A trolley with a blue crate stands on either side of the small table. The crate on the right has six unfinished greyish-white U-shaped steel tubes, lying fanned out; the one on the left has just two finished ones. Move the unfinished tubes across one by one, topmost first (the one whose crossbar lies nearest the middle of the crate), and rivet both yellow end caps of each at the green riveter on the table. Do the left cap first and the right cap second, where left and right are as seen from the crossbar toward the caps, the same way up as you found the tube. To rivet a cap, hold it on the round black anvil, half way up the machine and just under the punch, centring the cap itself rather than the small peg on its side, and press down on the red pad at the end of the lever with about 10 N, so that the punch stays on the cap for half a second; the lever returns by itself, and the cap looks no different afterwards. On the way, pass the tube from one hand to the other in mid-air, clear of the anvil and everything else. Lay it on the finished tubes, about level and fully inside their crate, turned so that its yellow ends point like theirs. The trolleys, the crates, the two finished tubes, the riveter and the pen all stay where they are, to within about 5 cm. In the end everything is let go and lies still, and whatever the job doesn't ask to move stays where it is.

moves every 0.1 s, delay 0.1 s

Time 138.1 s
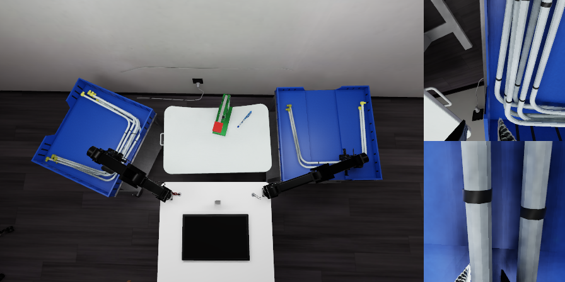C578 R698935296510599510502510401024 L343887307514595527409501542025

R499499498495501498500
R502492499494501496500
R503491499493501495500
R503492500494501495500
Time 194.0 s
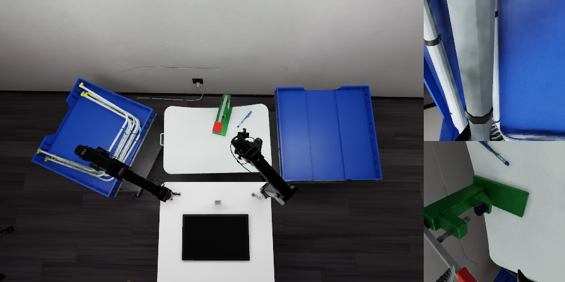C578 R521845321491583555486553417049 L316906313515596525410503545013

L494536502
L495530502500500503490
L494519502501500504490
L493513502501500504490
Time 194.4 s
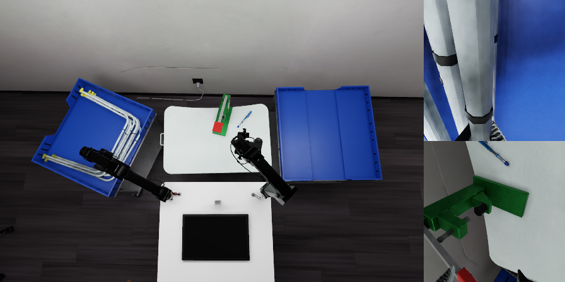C578 R521845321491583555486553417049 L316921313515596526409503541013

L493506501501500503514
L495501500500500503514
L496499499499500502511
L497500495497500502500
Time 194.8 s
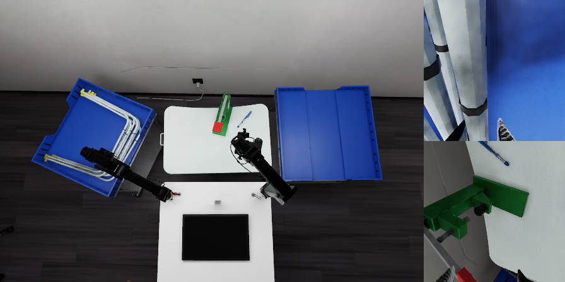C578 R521845321491583555486553417049 L315922314513595528409501542025

L498500495497500502500
L498501495497500501500
L498494496
L499486497
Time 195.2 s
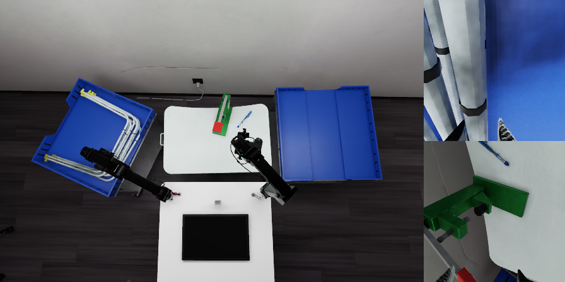C578 R521845321491583555486553417049 L315922314513595527409501542025

L499473497
L498461498
L502448497
L508442496
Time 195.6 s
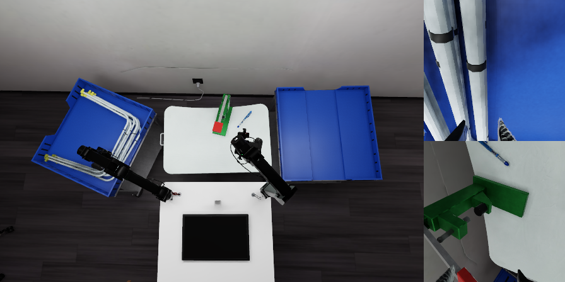C578 R521845321491583555486553417049 L314911314512596527409500542025

L518446496
L524454495
L525466496
L523474497
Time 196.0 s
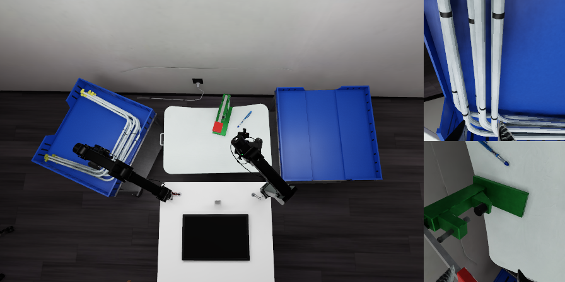C578 R521845321491583555486553417049 L320891314512596527409499542025

L517483497
L512488497
L505495498
L502499498
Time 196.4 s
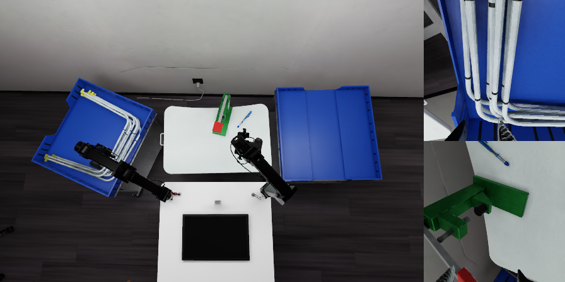C578 R521845321491583555486553417049 L326885314512596527409500542025

L500500498
hold
hold
hold
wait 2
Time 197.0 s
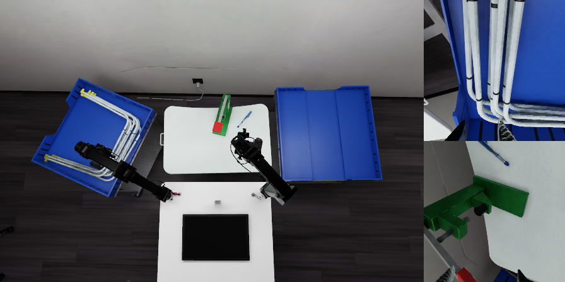C578 R521845321491583555486553417049 L327885314513596526409500542025

hold
hold
hold
hold
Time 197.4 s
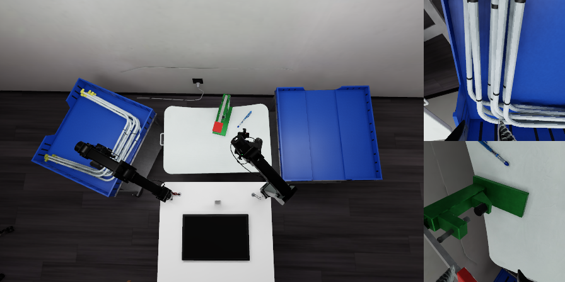C578 R521845321491583555486553417049 L327885313513596526409501542025

hold
hold
hold
hold
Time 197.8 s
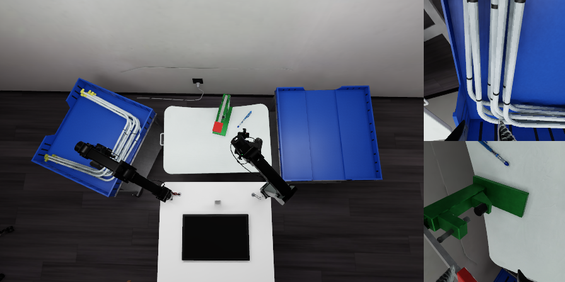C578 R521845321491583555486553417049 L327885313512596526409501542025

hold
hold
hold
hold
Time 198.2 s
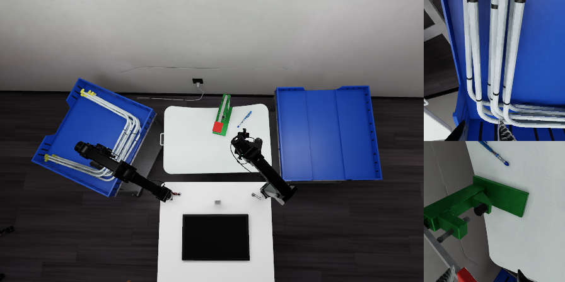C578 R521845321491583555486553417049 L327885313512596526409501542025

done
